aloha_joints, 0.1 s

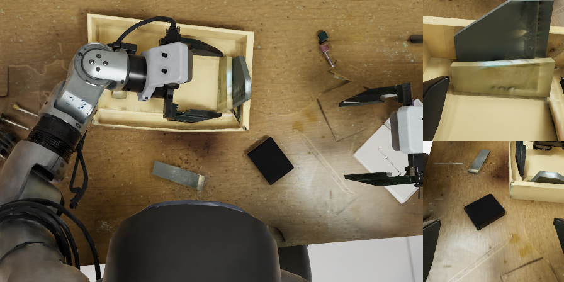R joints -12 -70 7 5 42 -16 88, 189 -174 127, -7 87 -49, 100 7 -2, 82. L joints -44 31 -37 31 -22 -4 -65, 270 -8 24, -4 -92 -38, -100 1 6, 81. Camera 126 11 844, 8 -2 -100, 2 -100 2
[-0.773, 0.535, -0.654, 0.541, -0.391, -0.073, -1.128, 0.99, -0.208, -1.219, 0.128, 0.080, 0.731, -0.275, 1.540, 1.00]

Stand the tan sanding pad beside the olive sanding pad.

[-0.779, 0.653, -0.624, 0.332, -0.463, 0.109, -1.134, 1.00, -0.208, -1.219, 0.128, 0.080, 0.731, -0.275, 1.540, 1.00]
